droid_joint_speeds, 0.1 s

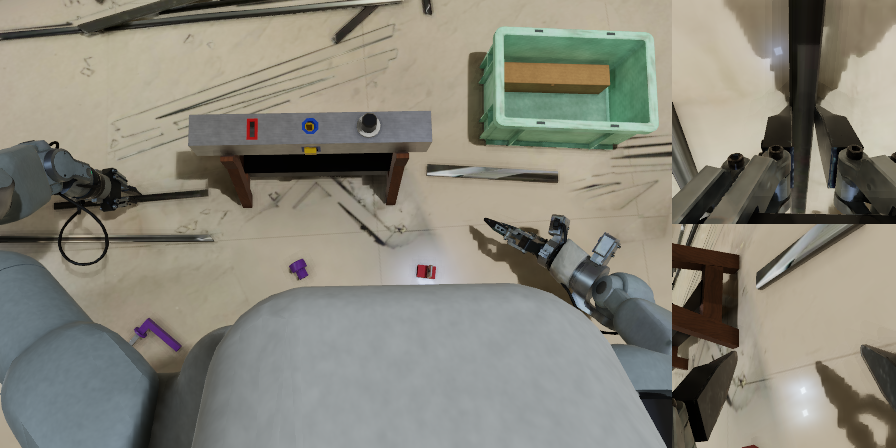R joints -79 38 -5 62 86 -6 -45, 283 -324 59, 58 62 -53, -1 -64 -76, 82. L joints 1 -43 115 -45 134 25 -26, 361 474 12, 2 -26 -97, 100 7 0, 14. Camera 101 26 1196, 16 0 -99, -2 -100 0

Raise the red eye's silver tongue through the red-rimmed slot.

[0.14, -0.07, -0.23, -0.04, -0.75, 0.60, -0.22, 0.19, 0.00, 0.01, 0.00, -0.01, 0.01, 0.01, 0.01, 1.00]
